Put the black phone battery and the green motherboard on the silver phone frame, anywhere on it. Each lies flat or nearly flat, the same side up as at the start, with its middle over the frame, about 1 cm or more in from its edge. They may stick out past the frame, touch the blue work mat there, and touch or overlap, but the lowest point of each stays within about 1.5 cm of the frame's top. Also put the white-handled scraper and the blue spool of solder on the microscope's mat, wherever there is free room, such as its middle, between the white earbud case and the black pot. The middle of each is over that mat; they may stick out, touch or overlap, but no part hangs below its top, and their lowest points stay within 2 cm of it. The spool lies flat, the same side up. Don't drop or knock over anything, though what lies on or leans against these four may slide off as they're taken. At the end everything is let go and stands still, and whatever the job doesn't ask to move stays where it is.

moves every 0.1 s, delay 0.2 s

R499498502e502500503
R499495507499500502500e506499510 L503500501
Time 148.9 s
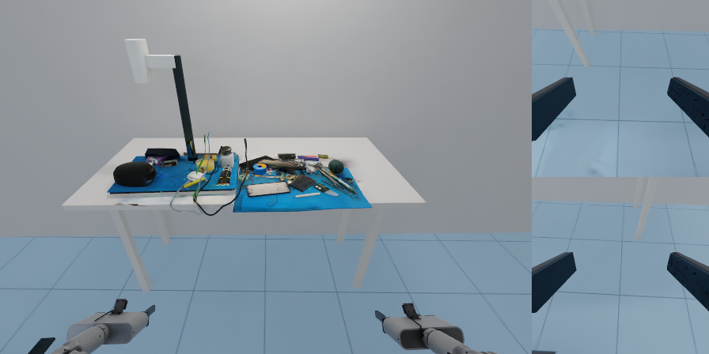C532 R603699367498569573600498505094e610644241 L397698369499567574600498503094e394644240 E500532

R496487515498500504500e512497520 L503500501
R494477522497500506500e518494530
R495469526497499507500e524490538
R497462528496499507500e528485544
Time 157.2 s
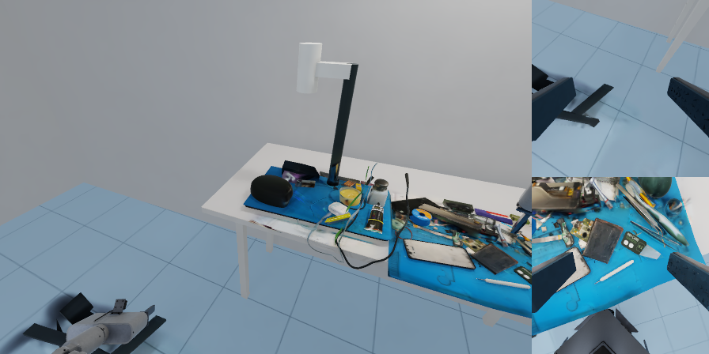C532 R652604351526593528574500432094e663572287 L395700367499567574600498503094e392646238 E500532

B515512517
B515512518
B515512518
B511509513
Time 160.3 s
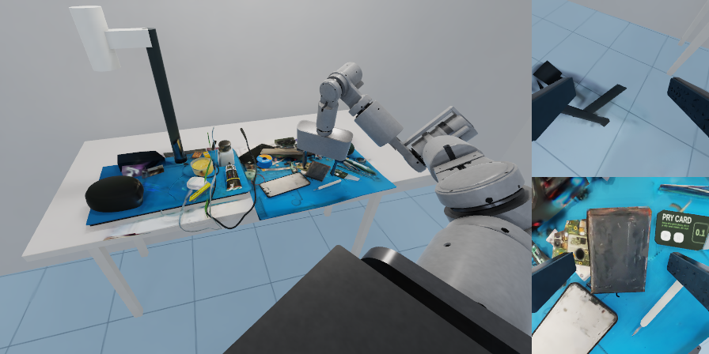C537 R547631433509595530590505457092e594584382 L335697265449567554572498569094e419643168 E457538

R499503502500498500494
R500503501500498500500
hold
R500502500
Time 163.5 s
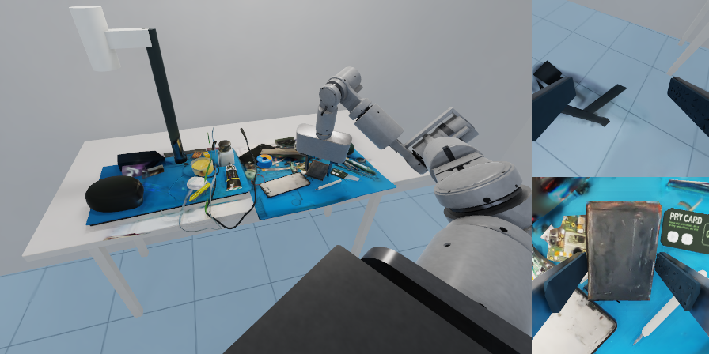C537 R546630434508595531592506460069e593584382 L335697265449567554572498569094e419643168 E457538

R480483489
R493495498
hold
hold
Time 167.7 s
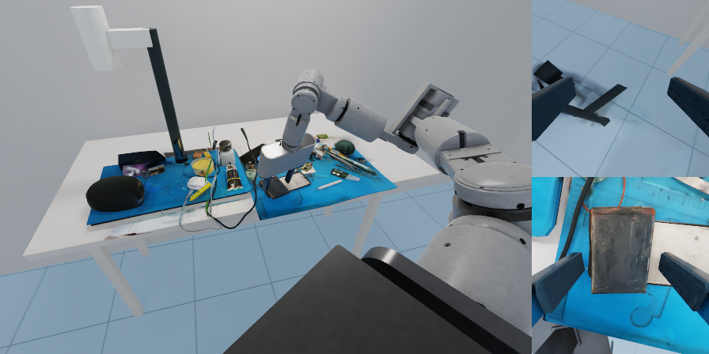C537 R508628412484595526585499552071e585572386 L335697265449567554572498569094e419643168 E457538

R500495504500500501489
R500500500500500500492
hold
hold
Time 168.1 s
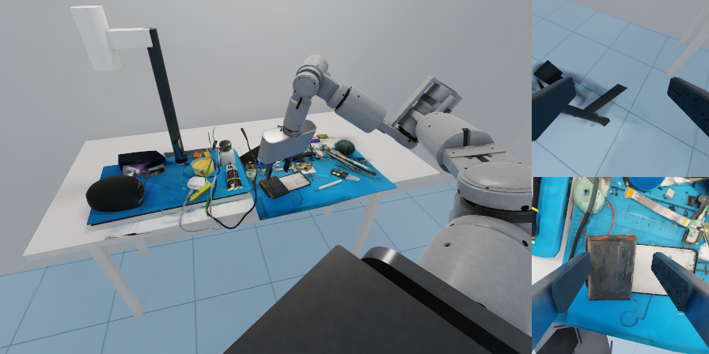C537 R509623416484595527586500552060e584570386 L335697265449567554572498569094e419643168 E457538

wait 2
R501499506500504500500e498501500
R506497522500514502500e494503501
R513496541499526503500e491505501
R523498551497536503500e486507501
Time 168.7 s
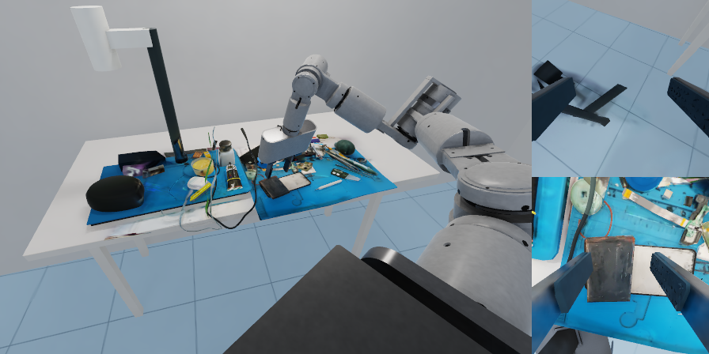C537 R509622420485595528590501544059e583571387 L335697265449567554572498569094e419643168 E457538

R532503549495542503500e484509501
R541512540492544502500e485510500
R543519526490542501500e485510500
R540523512490537500500e487509500
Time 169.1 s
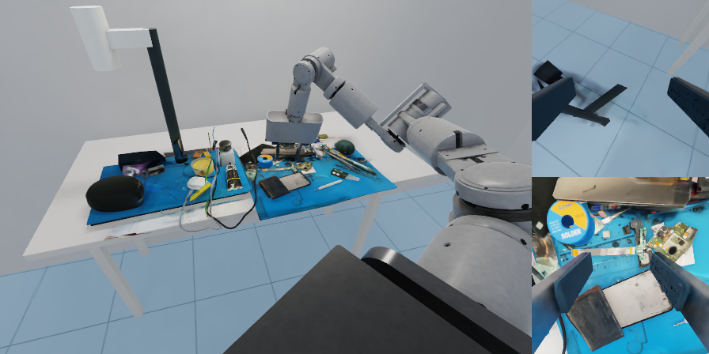C537 R523624441498596527599506485059e577573387 L335697265449567554572498569094e419643168 E457538

R532521503491528499500e490507499
R519514499493516499500e493504500
R506506498497506499500e496501500
hold
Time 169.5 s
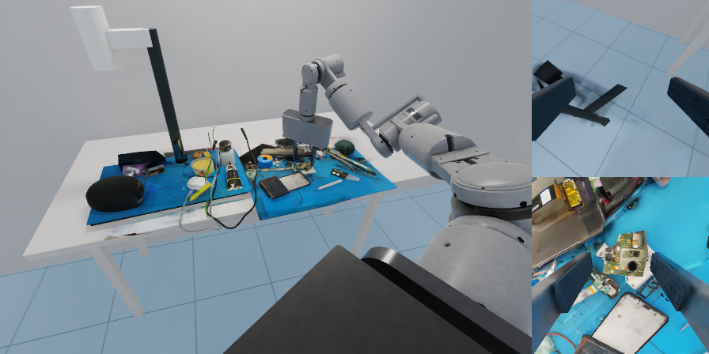C537 R537631444507599513584501445059e573576387 L335697265449567554572498569094e419643168 E457538

hold
hold
hold
R500501501
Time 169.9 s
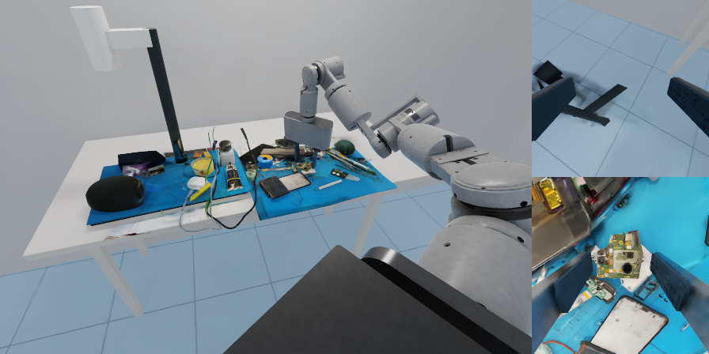C537 R537632444508599512583500444059e572577387 L335697265449567554572498569094e419643168 E457538

R500502502500501500500
R500503501500502501500
R500503501
R500503501
R500503501
R500503501
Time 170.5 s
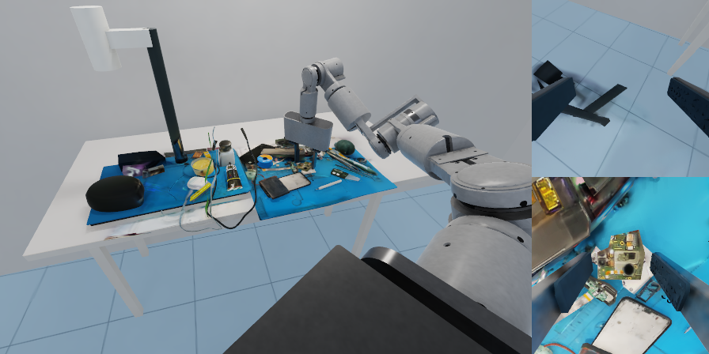C537 R536633444507599512582501443059e572577387 L335697265449567554572498569094e419643168 E457538

R500503501
R500503500
R500503500
R500503500
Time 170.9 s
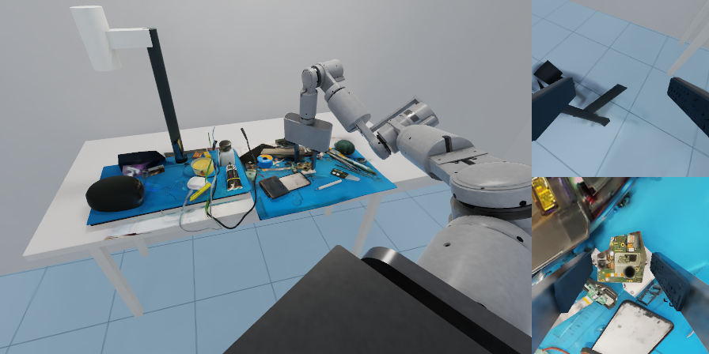C537 R537634444507599512582501443059e572577387 L335697265449567554572498569094e419643168 E457538

R500503500
R500502500
R500500500
R500500500
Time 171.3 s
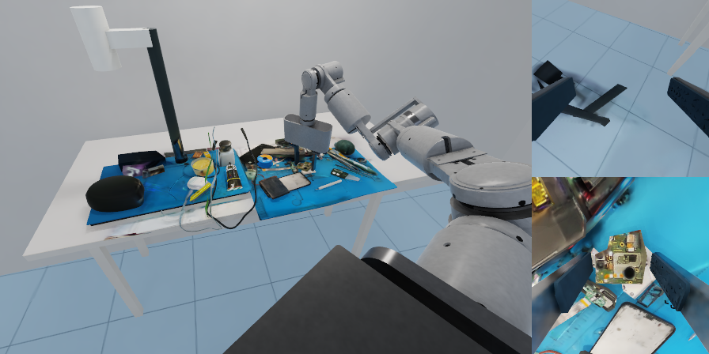C537 R537635444507599512582501443059e572578387 L335697265449567554572498569094e419643168 E457538

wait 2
R500500500500500500495
R500500500500500500495
R500500500500500500493
R500500500500500500493
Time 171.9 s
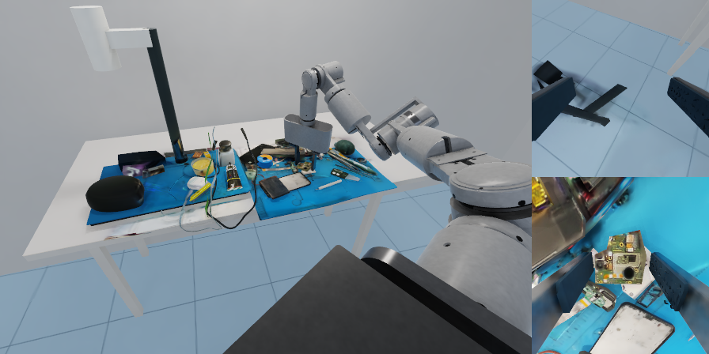C537 R537635444507599512582501443055e573578387 L335697265449567554572498569094e419643168 E457538

R500500500500500500493
R500500500500500500493
R500500500500500500495
R500500500500500500495
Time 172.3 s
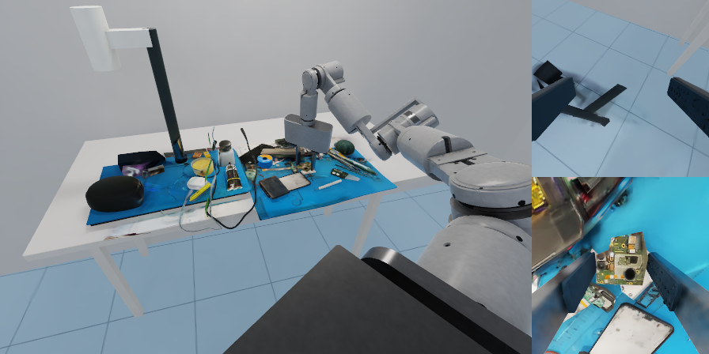C537 R537635444507599512582501443051e573578387 L335697265449567554572498569094e419643168 E457538

R500489500500500500507
R500478500
R491472488
R482471476
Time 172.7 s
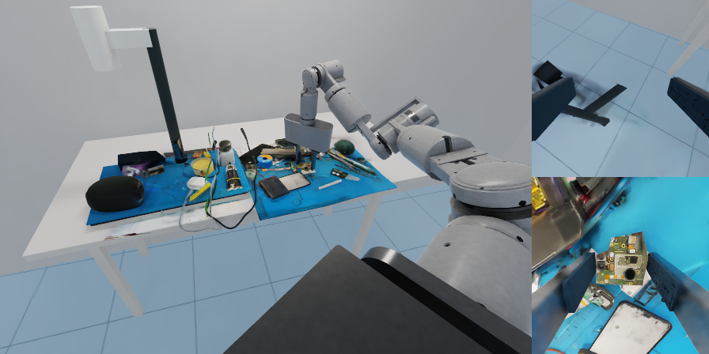C537 R537631444507599512582501443051e572577387 L335697265449567554572498569094e419643168 E457538

R488484484
R497496496
hold
hold
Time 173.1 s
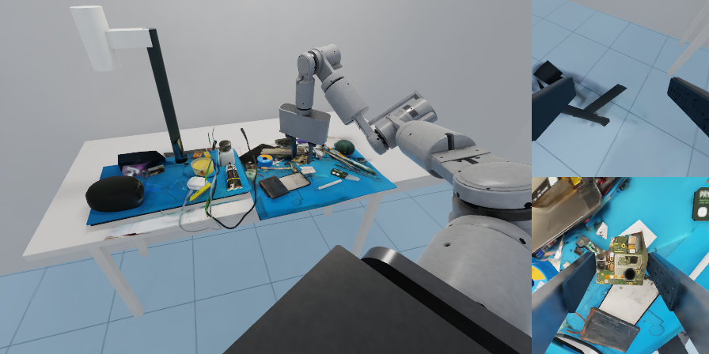C537 R532624438507599512582501443051e571575387 L334697265449567554572498569094e419643168 E457538

R498501498501495500500e504502500
R493505491502481500500e514506498
R489511479502467500500e524510497
R489517466500460499500e530511495
R493519460499463498500e528508495
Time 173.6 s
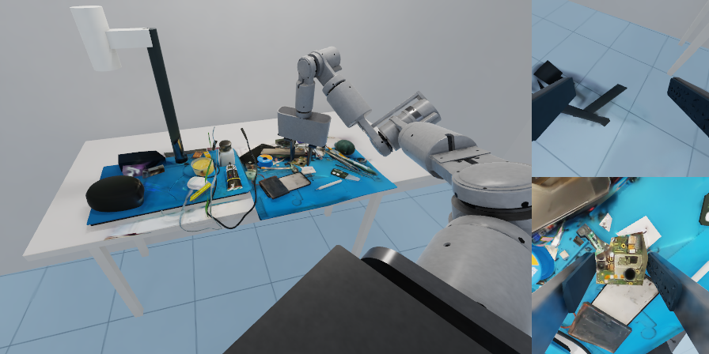C537 R529626434503599515594502467051e575576387 L334697265449567554572498569094e419643168 E457538

R497514469498475498500e519505496
R501507486499490499500e508502498
R501501497
hold
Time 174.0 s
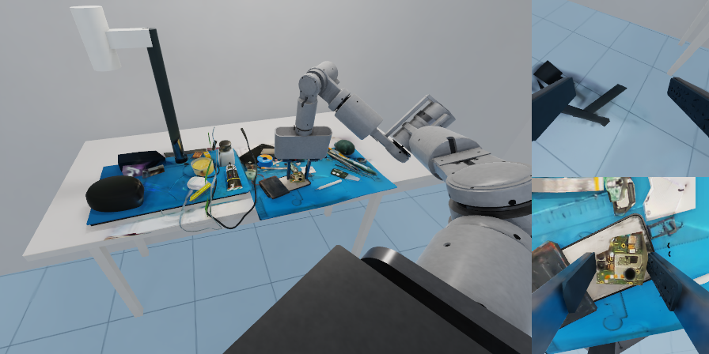C537 R527632422500599514600500505051e583579385 L335697265449567554572498569094e419643168 E457538

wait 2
R500502500
R500503500
R500503500
R500503500
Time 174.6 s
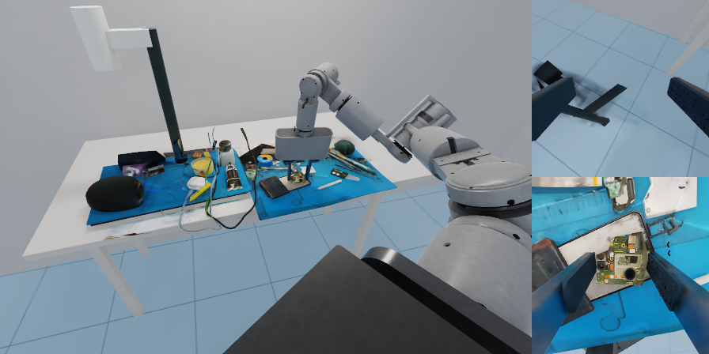C537 R527632421500599514600500505051e584579385 L335697265449567554572498569094e419643168 E457538

R500503500
R500502500
R500502500
hold
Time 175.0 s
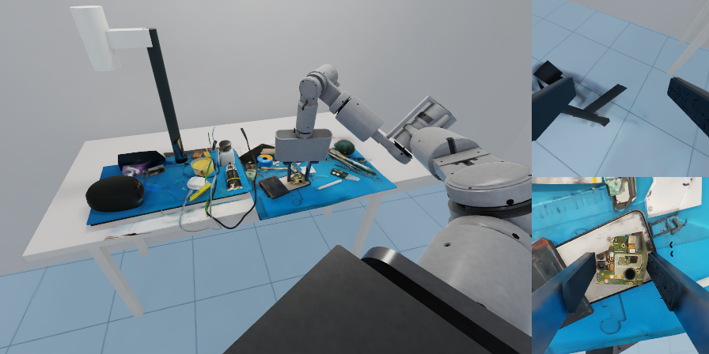C537 R527633421500599514600500505051e584580385 L335697265449567554572498569094e419643168 E457538

R500502500
hold
R500502500
R500502500
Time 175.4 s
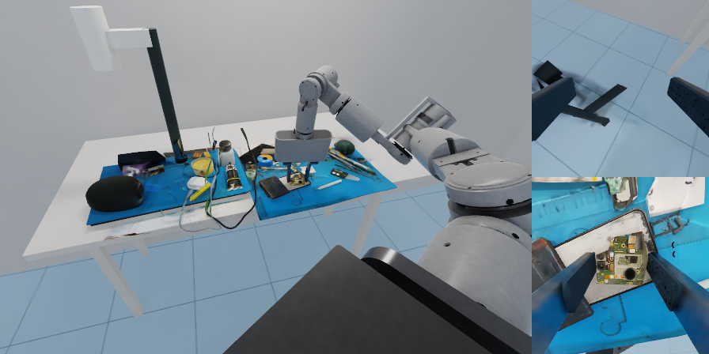C537 R527634421499599514600500505051e584580385 L335697265449567554572498569094e419643168 E457538

R500500500
hold
hold
hold
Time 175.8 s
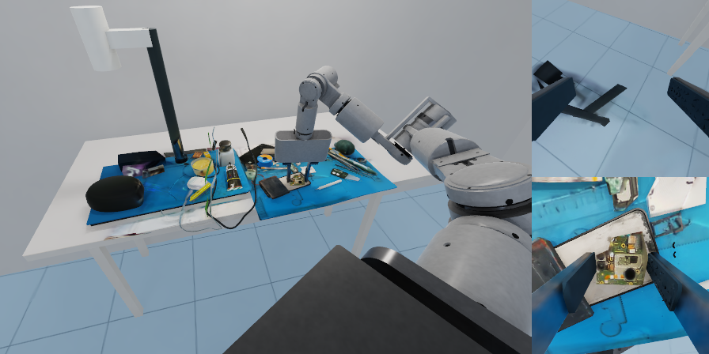C537 R527634421499599515600500505051e584580385 L335697265449567554572498569094e419643168 E457538

R500500500500500500514
R500500500500500500509
R500491500
R500482500
R492471513500500500507
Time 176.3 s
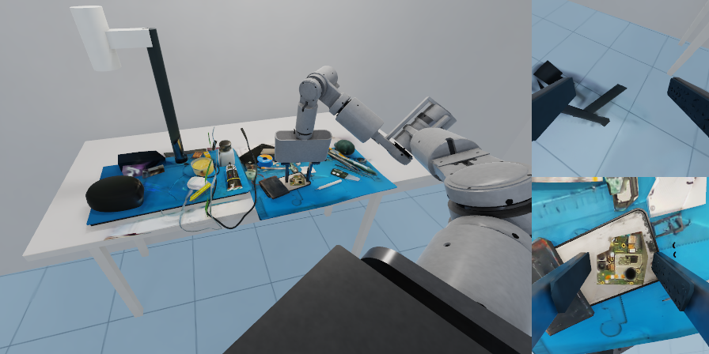C537 R527632421500599514600499504061e582578386 L335697265449567554572498569094e419643168 E457538

R485464526500500500507
R488477518
R495493505
hold
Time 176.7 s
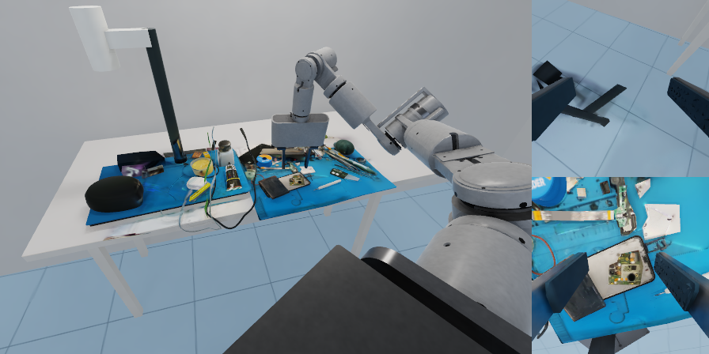C537 R523621428499599515600500505067e576574387 L334697265449567554572498569094e419643168 E457538

hold
hold
R495503506504499500500e500504499
R481511521514495501500e497514497
R463516534524490502500e494525495
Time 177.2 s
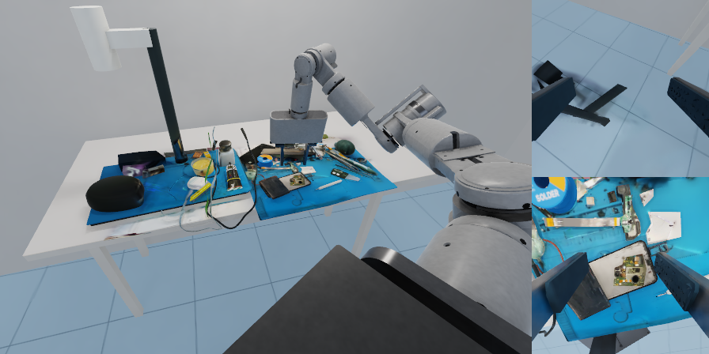C537 R523622429500599517600500505067e575575387 L335697265449567554572498569094e419643168 E457538

R451512534529487504500e493530493
R450504525526487505500e495528492
R465500513517491504500e496519494
R486500504507496502500e499508497
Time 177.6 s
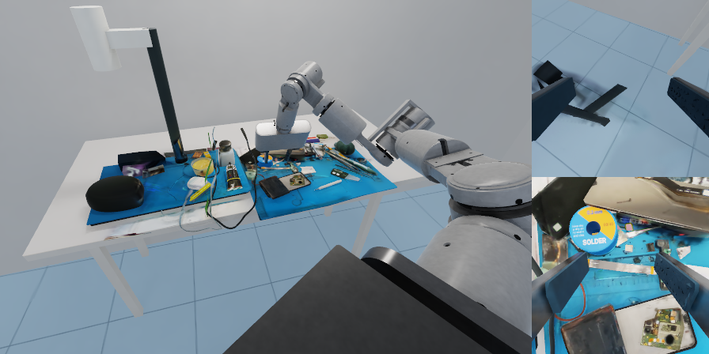C537 R504626442489585551598500522067e573583385 L334697265449567554572498569094e419643168 E457538

R497500500
hold
hold
hold
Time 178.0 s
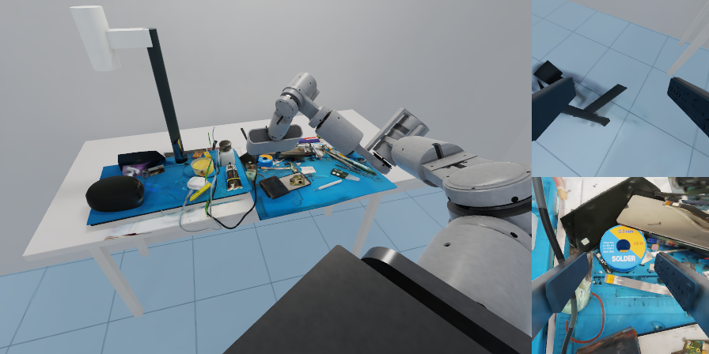C537 R500626443485582556597500525067e573587384 L334697265449567554572498569094e419643168 E457538

R501504505
R501508510500500499500
R501506507
R499507505
R498510507
R498512508
